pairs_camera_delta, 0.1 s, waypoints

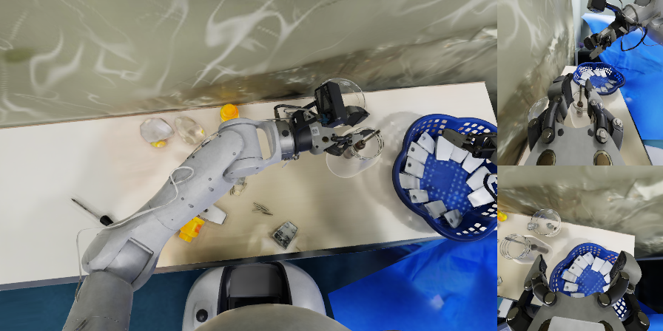R 447 -89 603, -23 -63 74, 96 -29 5, 121. L 225 -77 580, 98 -19 4, 19 95 -24, 19. Camera 797, 0 -22 -97

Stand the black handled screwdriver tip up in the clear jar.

R: position x=-1 y=+0 z=+0 | L: position x=-61 y=+0 z=+8 rotation rx=-9.5 ry=-1.2 rz=-4.4 grip=+1
